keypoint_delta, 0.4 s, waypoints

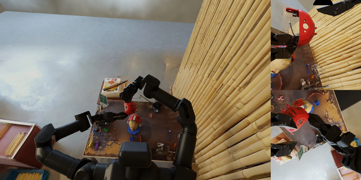R -72 815 613, -37 92 15, -77 -39 51, 41. L -58 956 552, 88 33 35, 18 46 -87, 4. Camera 1261, 2 75 66, 100 -2 0

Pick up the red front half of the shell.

R502471504455484525482470530 L445473509485480553480480541
